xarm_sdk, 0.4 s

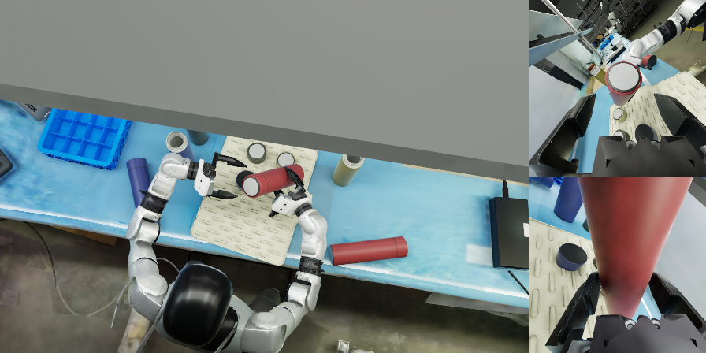R 413 -60 132, 65 74 -20, 62 -36 70, 62. L 341 40 226, 14 -96 -26, -78 5 -62, 84. Camera 53 -124 1328, 28 9 -96, 30 -95 0
right.set_servo_cartesian([412.8, -59.8, 131.8, 106.0, -43.6, 127.5])
right.set_gripper_position(623)
left.set_servo_cartesian([340.8, 39.5, 225.9, -112.3, -47.7, -154.7])
left.set_gripper_position(845)

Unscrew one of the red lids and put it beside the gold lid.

right.set_servo_cartesian([412.6, -60.0, 132.0, 106.0, -43.6, 127.6])
right.set_gripper_position(219)
left.set_servo_cartesian([340.6, 14.4, 224.5, -111.9, -47.7, -155.0])
left.set_gripper_position(850)
